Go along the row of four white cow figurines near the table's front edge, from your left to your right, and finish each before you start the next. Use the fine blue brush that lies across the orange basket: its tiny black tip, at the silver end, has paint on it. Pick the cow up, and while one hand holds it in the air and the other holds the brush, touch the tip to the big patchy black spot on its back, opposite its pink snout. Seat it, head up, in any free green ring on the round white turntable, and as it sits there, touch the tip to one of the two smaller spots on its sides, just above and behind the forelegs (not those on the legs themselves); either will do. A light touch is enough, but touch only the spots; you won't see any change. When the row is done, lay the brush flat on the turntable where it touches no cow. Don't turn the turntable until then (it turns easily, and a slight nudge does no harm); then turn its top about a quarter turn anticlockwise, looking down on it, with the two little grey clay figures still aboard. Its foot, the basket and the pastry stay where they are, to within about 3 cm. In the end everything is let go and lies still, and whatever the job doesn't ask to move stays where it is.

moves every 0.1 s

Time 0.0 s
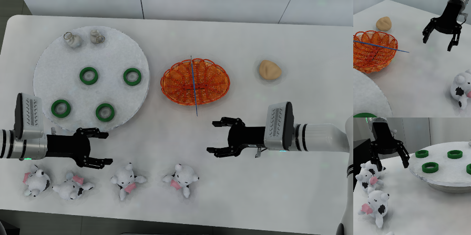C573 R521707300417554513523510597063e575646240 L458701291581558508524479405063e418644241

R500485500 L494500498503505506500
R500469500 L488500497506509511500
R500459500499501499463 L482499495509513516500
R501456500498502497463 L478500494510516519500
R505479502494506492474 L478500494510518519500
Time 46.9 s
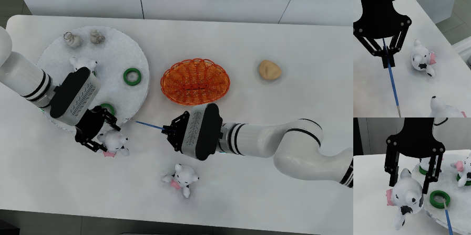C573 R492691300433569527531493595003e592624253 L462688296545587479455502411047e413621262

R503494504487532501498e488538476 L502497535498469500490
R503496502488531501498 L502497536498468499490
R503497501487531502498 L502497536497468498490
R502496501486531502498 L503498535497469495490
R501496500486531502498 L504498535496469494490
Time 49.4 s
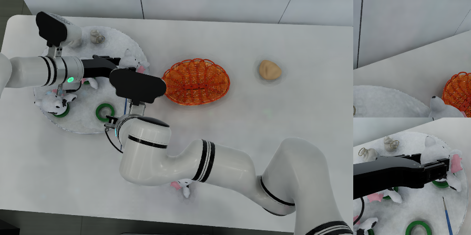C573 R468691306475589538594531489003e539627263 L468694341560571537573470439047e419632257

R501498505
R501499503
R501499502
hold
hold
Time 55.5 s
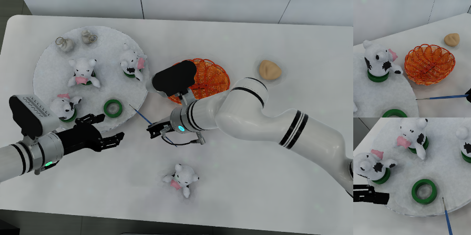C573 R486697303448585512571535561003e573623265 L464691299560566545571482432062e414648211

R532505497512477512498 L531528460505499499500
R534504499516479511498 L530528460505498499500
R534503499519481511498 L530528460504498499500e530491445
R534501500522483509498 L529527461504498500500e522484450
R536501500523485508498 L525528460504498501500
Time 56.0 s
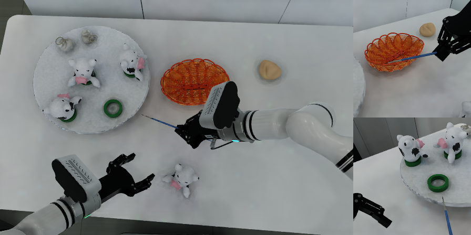C573 R500698302431571514537518591003e590630250 L479703281561561550569489429062e429648186

R536500500526486506498 L524528461503498500500
R538501500526489505498e516518454 L526526462503498499500e512481469
R532501499522491504498 L519519472502498499500e499485479
R525502497517493503498 L509516479501498500500
R512501497508497502498 L503508491
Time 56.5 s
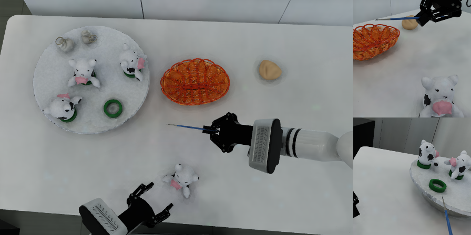C573 R516697302422556527514474595003e596637231 L490714264561557554569495428062e434640173

R504501498 L501503496e497498498
hold
hold
hold
hold
L510501511
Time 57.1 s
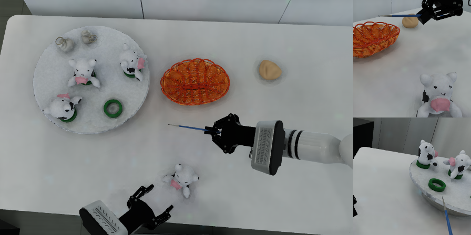C573 R516697302421556527515474595003e596637230 L490715264561558555570494429062e434640172

L520502521
L526501527
L525503527e505516523
L521505521e497513521
L515507517
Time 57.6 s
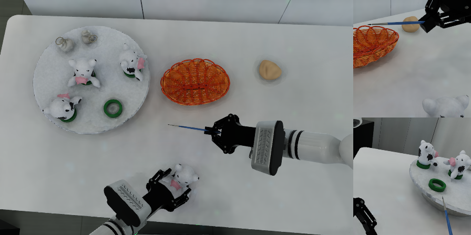C573 R516697302421556527515474596003e596637230 L501718274561558555570494429062e437647182

L512509513
L512508512
L507504507500500500460e491505511
L502500504500500500460e489502506
L498500501501501502460
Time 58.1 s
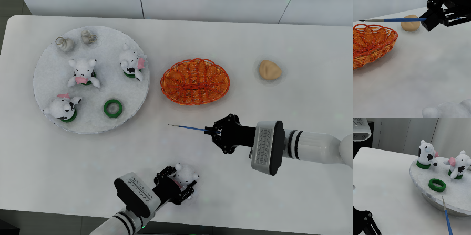C573 R516697302421556527515474596003e596637230 L504720278561558554570493429051e437649187

L499500500500500501460
L501500500500500500460
hold
hold
hold
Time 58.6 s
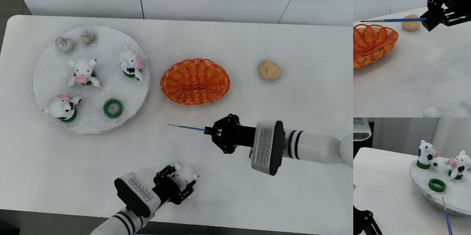C573 R516697302421556527515474596003e596637230 L504720278560558555570494429051e437649187

hold
R499501498504494499498 L499484500
R498502497508488499498 L498468500499501499490
R497502497509485499498 L483463504496507495490e464501512
R495501496510484500498 L470466506493514492490e425502537
R490500495509485500498 L459470510494520491490
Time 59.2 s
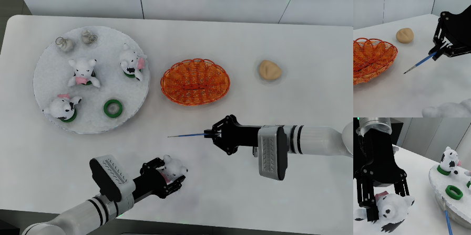C573 R516698300418554518495461592003e594637235 L498707280569556545563484424051e425649192

R486500493508487500498 L459473509493522488490
R482499493507489500498 L454475511491521487490
R480499492504492500498 L457472513491521487490
R480499493502496500498 L467475511493517489490
R482499494 L477478510496513492490
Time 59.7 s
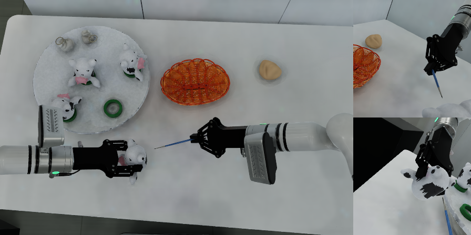C573 R508698297416553510480453586003e590638239 L477696285589544509528461412051e403641227

R490500497 L490488504498507496490
R497501498 L498493504
L500498500
hold
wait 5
R494501499
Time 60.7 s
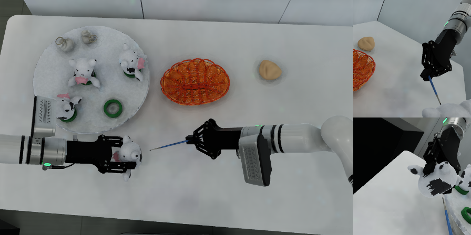C573 R505698296416553510480452586003e590639238 L474693286591541503521459411051e403638235

R489501497
R487500495
R489499496
R490499497
R490499497
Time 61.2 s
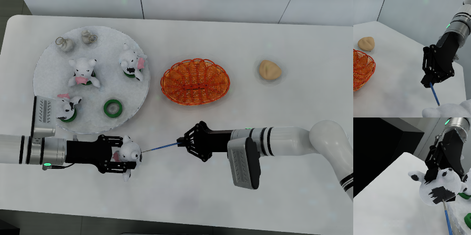C573 R500698294416553510480453586003e589640238 L474693286591541503521459412051e403638235

R494499498
R497499499
R498499499
R498499499
R498499499
R498499499
R498499499
R498498499
R499498499
R499499499
R499499499
R499499499
hold
R511500503
R524502507
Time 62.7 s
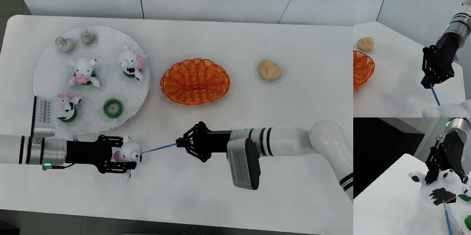C573 R499698294416553510480452586003e588640238 L474693285591541503521459411051e403638235

R525506507494507500498 L495499511503497503490
R521509506489513499498 L489499520506495506490
R506509498483519500498 L481498531509492509490
R497511493479524501498 L478498537511490511490
R491511489478524501498 L476496542513488512490
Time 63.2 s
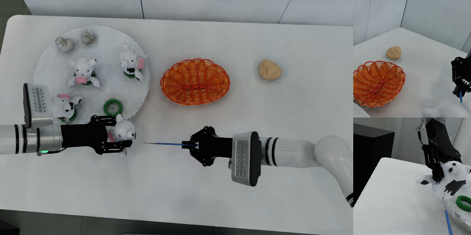C573 R502700293417553518509480598003e591641231 L470690300585549520535476409051e401637232

R491512490478524501498 L474497543513488512490
R490510491479524501498 L475500541512489511490
R490511491479525501498 L477502537511490510490
R489509492480524501498e490511480 L483510527508492508490
R489509492480524501498e481516477 L488517519505494506490
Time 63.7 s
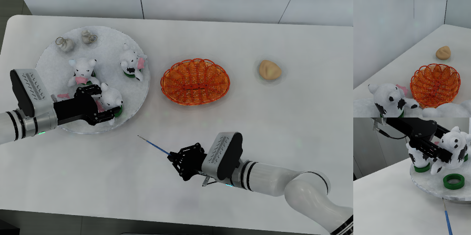C573 R494704286425559529550523583003e589644223 L461691319571555544552501414051e400637230

R491508493485518501498 L494522507502497503490
R494506495489513500498 L497523502
R500505499494508499498 L499514500
R503502503 L499504500
R505503503
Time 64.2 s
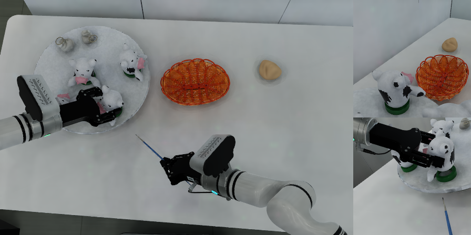C573 R491705284428562532562534571003e583649217 L460697320570555546553503415051e403640230

R505503503
R505503503 L498501500
R505503503 L498501500
R504502503
R503502502
R502501501
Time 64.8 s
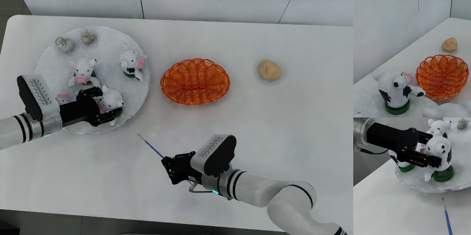C573 R491705285429562533562534571003e583649217 L460697320570555546553503415051e403640230

hold
hold
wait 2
L499503500
L499507500
L501508500
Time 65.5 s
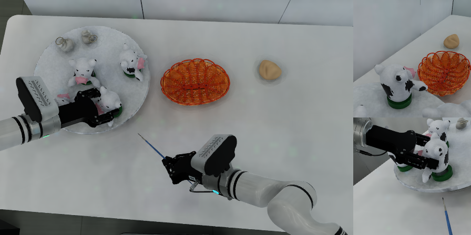C573 R492706285429563533563534570003e583649217 L459700320569556546554503416051e403640230

L503507500
L503503500500501499514
L503500500500501499513
L503500500500500500511
L503499500
